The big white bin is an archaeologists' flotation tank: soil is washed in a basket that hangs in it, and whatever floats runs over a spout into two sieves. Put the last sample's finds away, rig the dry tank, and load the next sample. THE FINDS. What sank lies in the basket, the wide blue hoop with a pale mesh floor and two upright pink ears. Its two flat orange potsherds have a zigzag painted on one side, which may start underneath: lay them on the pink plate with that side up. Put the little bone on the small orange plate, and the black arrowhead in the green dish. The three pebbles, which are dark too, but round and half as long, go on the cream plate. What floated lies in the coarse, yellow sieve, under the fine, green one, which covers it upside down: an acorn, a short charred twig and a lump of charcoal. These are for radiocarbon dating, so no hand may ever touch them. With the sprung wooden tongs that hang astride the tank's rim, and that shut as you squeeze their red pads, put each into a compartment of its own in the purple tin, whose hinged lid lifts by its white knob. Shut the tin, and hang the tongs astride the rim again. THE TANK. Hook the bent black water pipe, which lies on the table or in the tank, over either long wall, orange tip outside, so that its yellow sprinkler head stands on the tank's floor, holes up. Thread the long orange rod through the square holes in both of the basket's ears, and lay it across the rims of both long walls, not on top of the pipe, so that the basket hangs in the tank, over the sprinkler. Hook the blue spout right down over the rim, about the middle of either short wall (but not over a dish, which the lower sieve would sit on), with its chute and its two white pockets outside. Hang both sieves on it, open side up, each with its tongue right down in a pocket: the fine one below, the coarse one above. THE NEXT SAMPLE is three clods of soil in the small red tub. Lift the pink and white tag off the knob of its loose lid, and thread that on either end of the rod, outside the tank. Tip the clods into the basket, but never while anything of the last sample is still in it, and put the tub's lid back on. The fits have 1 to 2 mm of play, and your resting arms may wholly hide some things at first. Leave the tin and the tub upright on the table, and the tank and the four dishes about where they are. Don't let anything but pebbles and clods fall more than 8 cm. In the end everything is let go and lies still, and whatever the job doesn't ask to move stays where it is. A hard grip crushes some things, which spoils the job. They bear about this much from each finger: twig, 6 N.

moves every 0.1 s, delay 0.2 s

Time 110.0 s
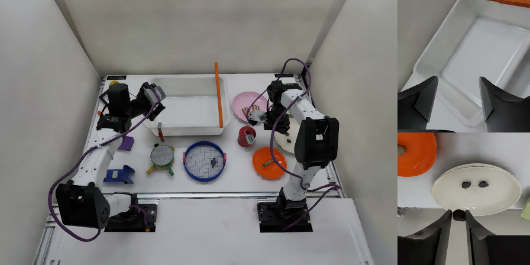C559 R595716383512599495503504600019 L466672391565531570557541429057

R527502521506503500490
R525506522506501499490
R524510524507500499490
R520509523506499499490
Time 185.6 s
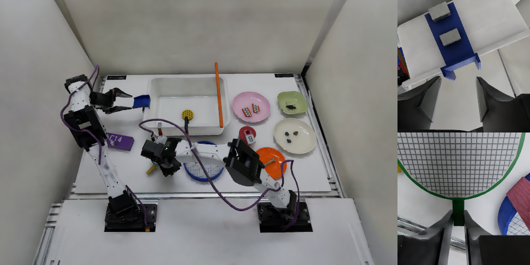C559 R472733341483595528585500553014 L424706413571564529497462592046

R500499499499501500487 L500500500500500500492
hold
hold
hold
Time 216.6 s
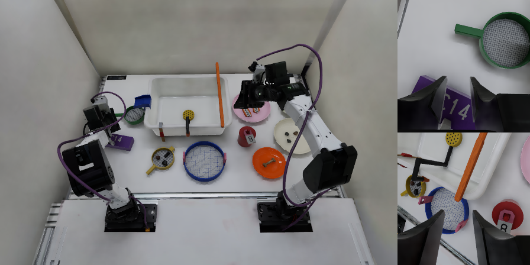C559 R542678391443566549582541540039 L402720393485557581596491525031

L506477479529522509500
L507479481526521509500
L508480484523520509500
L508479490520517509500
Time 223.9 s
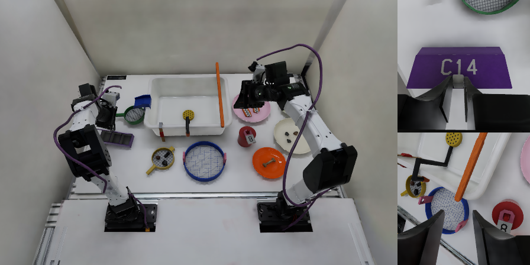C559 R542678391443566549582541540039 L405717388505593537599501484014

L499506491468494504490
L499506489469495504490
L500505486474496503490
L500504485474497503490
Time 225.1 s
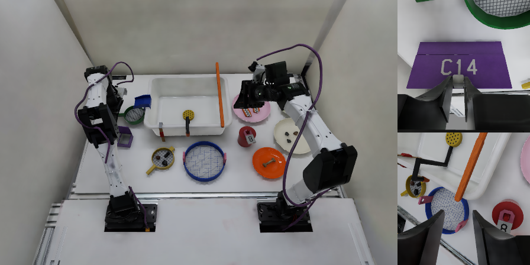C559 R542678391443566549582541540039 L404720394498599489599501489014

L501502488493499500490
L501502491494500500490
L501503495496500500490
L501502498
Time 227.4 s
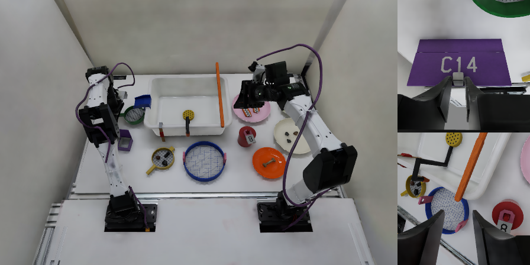C559 R542678391443566549582541540039 L404720390497598481599501490034

L500500501500500500514
L500502499499500500508
L500503498
L500502498
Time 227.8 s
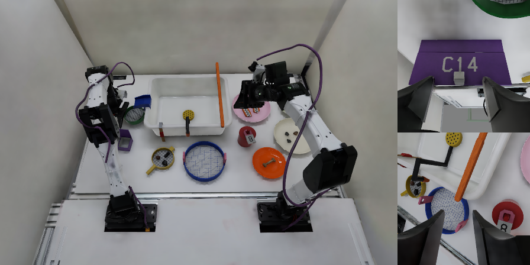C559 R542678391443566549582541540039 L404719390497598482599501490067

L500502498
L500497500503500499500
L499491503506500499500
L499485505510501498500
L499477508514501498500
L506471506516508496500
L512468504516515495500
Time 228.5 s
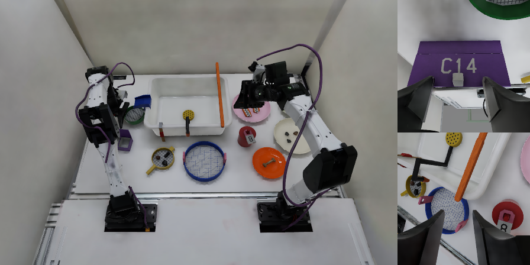C559 R542678391443566549582541540039 L405719391498599483599500490067

L519472502513521494500
L523477502512523493500
L528481504511526493500
L532483502510527493500
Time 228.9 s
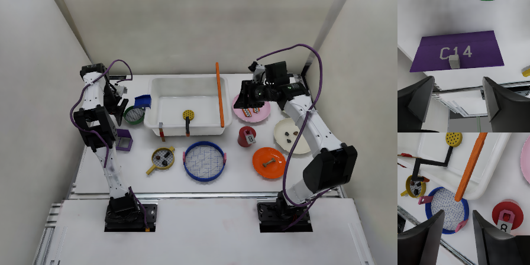C559 R542678391443566549582541540039 L407711390501600494598498479067

L533482502511527493500
L533480501511527493500
L534480501512527492500
L535481501512527492500
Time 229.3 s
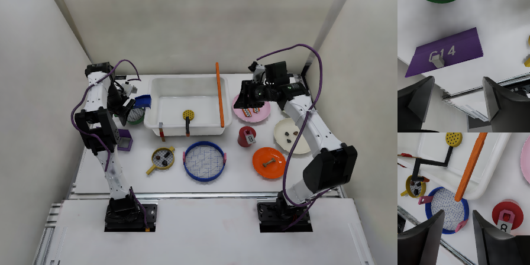C559 R542678391443566549582541540039 L415707389507600498590493457067

L537483499511527492500
L538484499511527492500
L540485499511527492500
L540486498511527492500
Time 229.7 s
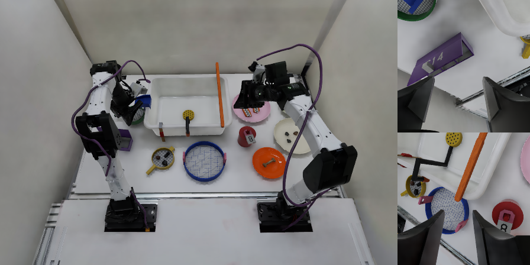C559 R542678391443566549582541540039 L424703388513599503576492436067

L540488498511527492500
L540490497511527491500
L540493498510527491500
L540494498510526490500
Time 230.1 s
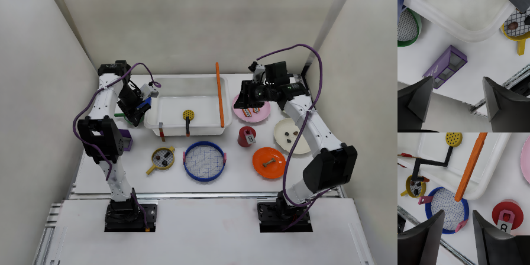C559 R542678391443566549582541540039 L435699386520598505558492419067

L540497499510526490500
L539498498510526490500
L537501499510526490500
L533502500510524490500
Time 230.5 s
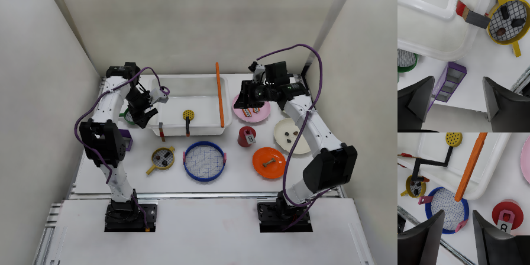C559 R542678391443566549582541540039 L445699384528596504537493407067

L527502502509520491500
L523503503508517492500
L520503504507515492500
L519504503507513493500
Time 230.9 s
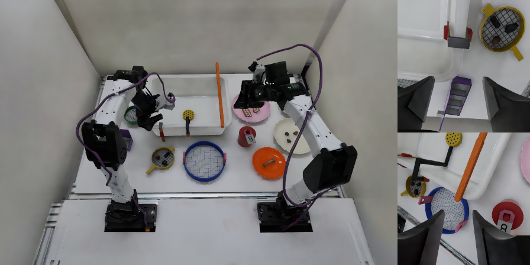C559 R542678391443566549582541540039 L452701383534594501517495401067

L518504502506512493500
L516502502506510494500
L515501503506509493500
L514502503505509493500
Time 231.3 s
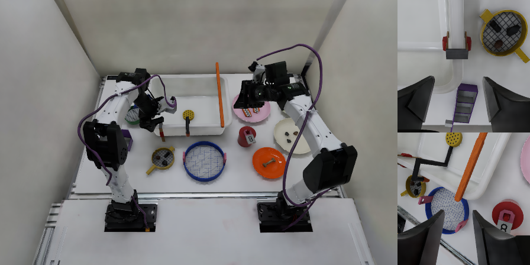C559 R542678391443566549582541540039 L455704383537593500506497400067

L513503502505509494500
L512501501504507494500
L511500501504505495500
L510498501503504495500
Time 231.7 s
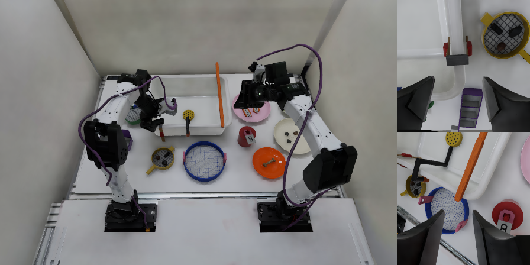C559 R542678391443566549582541540039 L457705384539592499500499400067

L510498501503503496500
L510498500503503496500
L509498500503502496500
L508498500503502496500
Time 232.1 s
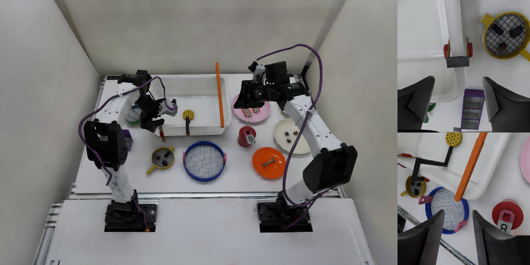C559 R542678391443566549582541540039 L457705384540592499498500400067

L505496501502501497500
L503496501
L501498501
hold
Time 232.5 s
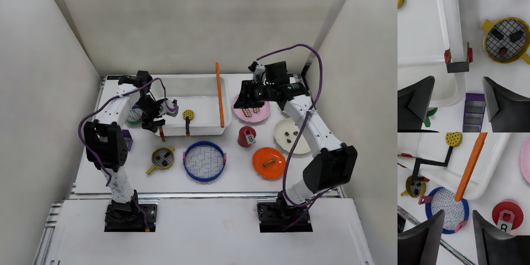C559 R542678391443566549582541540039 L459705384542591500496502400067

hold
hold
L502512501501497501500
L505522502502495501500
L506530501502493501500
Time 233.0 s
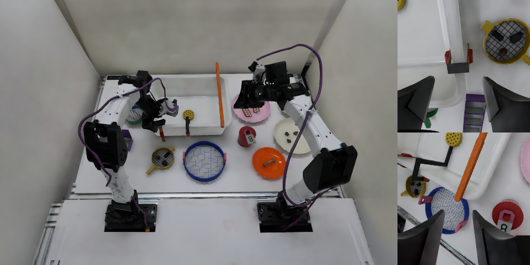C559 R542678391443566549582541540039 L460705384543590500496502400067

L506529503502492501500
L503522507502492502500
L501517509503493502500
L500514507502494502500
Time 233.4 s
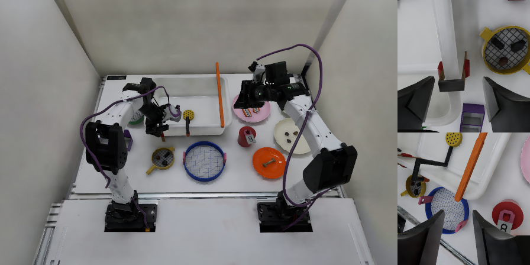C559 R542678391443566549582541540039 L462713382544590502499502400067

L498515504501496502500
L497514503500496503500
L498514502500497503500
L498514502500497503500
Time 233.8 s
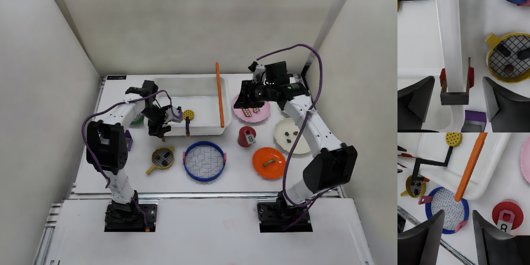C559 R542678391443566549582541540039 L463717384544590505502505400067

L498516500499497503500
L496513501499497503500
L495511501499497503500
L495509501498497503500
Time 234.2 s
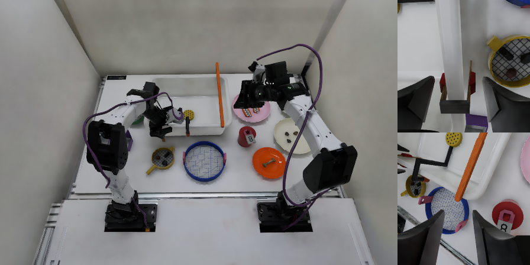C559 R542678391443566549582541540039 L464719384545589506502506400067

L495509499498497504500
L495509498498497504500
L495509499498497504500
L495509499498497503500
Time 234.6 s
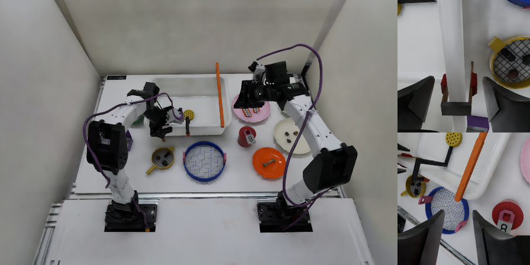C559 R542678391443566549582541540039 L464719385544589507502507400067

L496506499498498502500
L497505499
L498504499
L499504499
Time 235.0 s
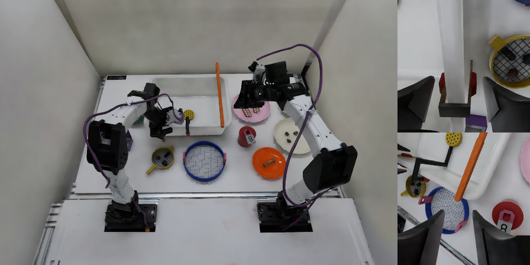C559 R542678391443566549582541540039 L463720385542590507504506400067

L499504499
L500502500
hold
hold
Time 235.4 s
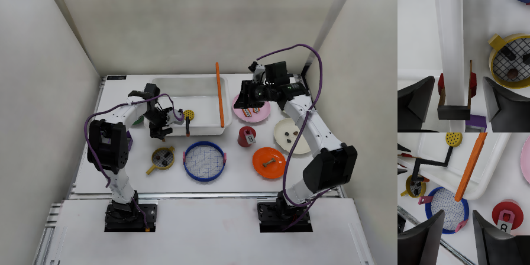C559 R542678391443566549582541540039 L463721384542591506504505400067

hold
hold
L500499500500500500478
L500499500500500500478
L500499500500500500484
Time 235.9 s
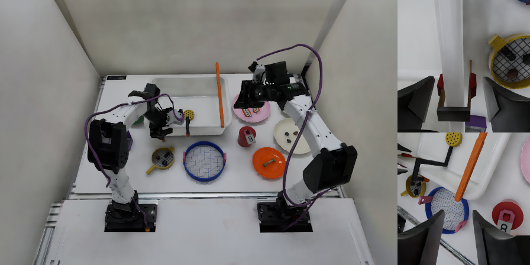C559 R542678391443566549582541540039 L463721384542591506504505400065

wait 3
L499486499
L499473498
L500459500
L500451499
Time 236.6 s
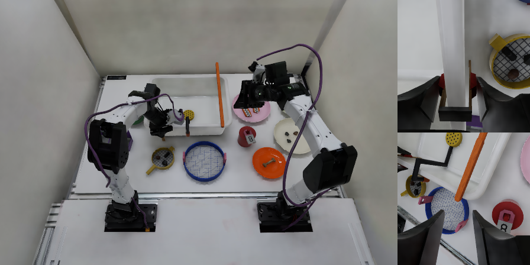C559 R542678391443566549582541540039 L463721385542591506504505400048

L500449498
L499449496
L499448496
L499449495
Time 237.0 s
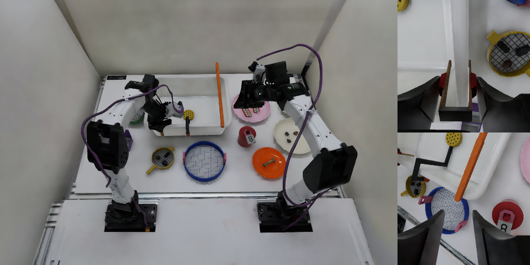C559 R542678391443566549582541540039 L463709385541591506504504400048

L499452494
L498456493499502500500
L498468483501510500500
L497479471503517500500
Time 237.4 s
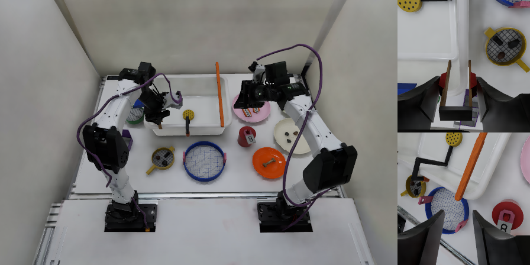C559 R542678391443566549582541540039 L463693385542591507505506400048

L498495460505524500500
L498499457508528498500
L499507461508527497500
L501517469507525497500
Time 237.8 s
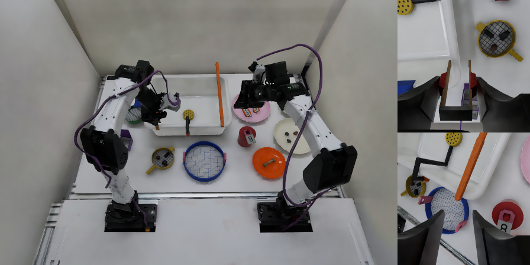C559 R542678391443566549582541540039 L462690378541591501492505400048

L502522479505520497500
L501529486503515497500
L501529491503512497500
L500528492502509497500
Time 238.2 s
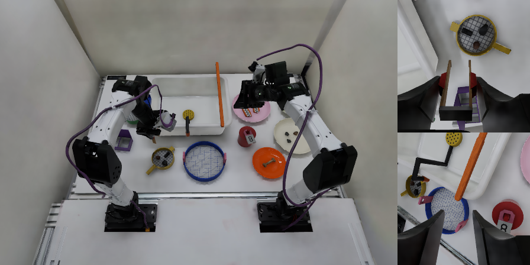C559 R542678391443566549582541540039 L460697366540591492473504404048

L502519496503507497500
L501514497504505497500
L501511497504504497500
L499511495503503497500
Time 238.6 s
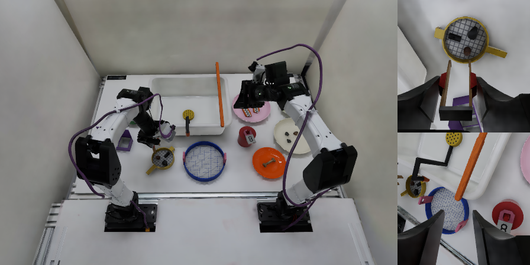C559 R542678391443566549582541540039 L459707362539591485465500406048

L499509496503503498500
L500506498503503498500
L501504498503503498500
L500504498503502498500
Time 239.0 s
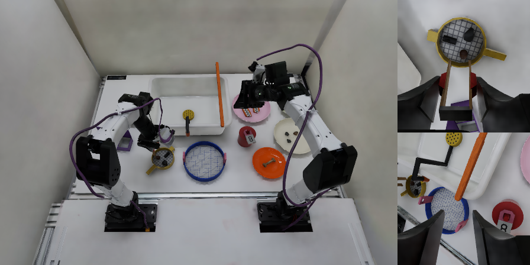C559 R542678391443566549582541540039 L458712360538591483463498407048

L500505497502502498500
L499505496502502498500
L500502498503502498500
L500500499503502498500
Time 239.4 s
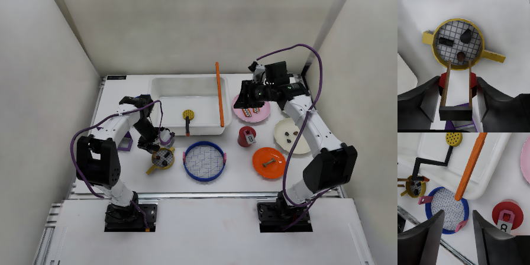C559 R542678391443566549582541540039 L458715359538591482463497407048

L501498500503502498500
L501497501504502498500
L501497500503501498500
L501497500503501498500
